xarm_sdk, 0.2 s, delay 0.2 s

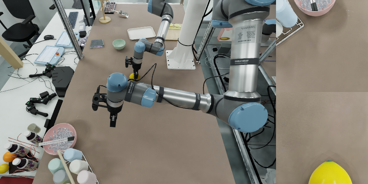R 431 267 26, 14 13 -98, 11 -99 -12, 62. L 514 780 287, 18 1 -98, 3 -100 -1, 88. Camera 365 1116 1010, 3 -57 -82, -100 -4 -1
right.set_servo_cartesian([431.1, 267.4, 26.3, -173.2, -8.7, 5.5])
right.set_gripper_position(597)
left.set_servo_cartesian([514.2, 779.9, 287.4, -179.5, -10.4, 1.7])
left.set_gripper_position(850)

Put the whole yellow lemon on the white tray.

right.set_servo_cartesian([432.3, 266.0, 49.2, -173.3, -8.7, 5.6])
right.set_gripper_position(352)
